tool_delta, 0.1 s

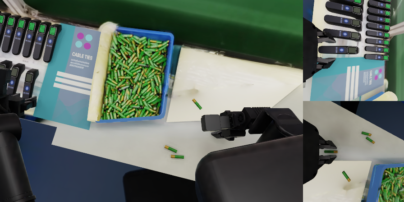R 220 925 116, -30 95 -1, -7 -1 100, 23. L -436 919 220, 7 89 45, 98 1 -17, 53. Camera 941, 0 97 23, 100 0 0

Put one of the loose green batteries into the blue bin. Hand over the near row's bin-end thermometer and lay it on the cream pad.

R498499502500499500477 L500501502500500500458
